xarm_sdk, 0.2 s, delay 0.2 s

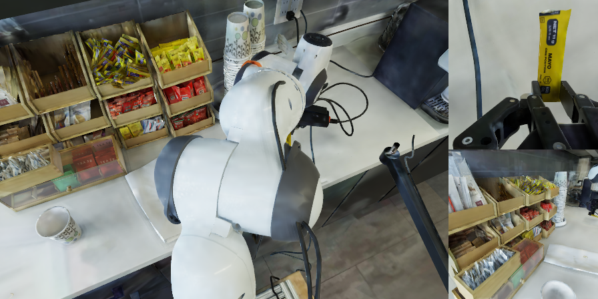R 463 -422 113, 1 2 -100, 49 87 2, 28. Camera 0 -6 860, 52 -21 -83, -39 -92 -1
arm.set_servo_cartesian([463.2, -421.6, 113.4, 178.6, 0.2, 150.4])
arm.set_gripper_position(269)

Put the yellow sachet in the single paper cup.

arm.set_servo_cartesian([459.0, -404.0, 116.0, 178.3, 0.7, 153.1])
arm.set_gripper_position(174)
